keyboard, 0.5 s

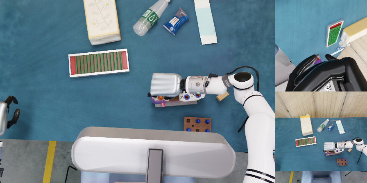R 86 1001 171, -6 89 -46, -99 0 12, 27, tips -22 102 113, -42 124 138, -43 79 92, -54 79 74, -68 84 61. L -414 931 125, 62 67 40, -6 -47 88, 16, tips 28 98 114, 53 115 133, 49 78 87, 63 78 74, 72 83 55. Camera 1117, 0 98 19, 100 0 0

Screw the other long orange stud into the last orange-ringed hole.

R> d1 f2 x17 thumb 2 2 -4 index 0 -5 -1 L> z2
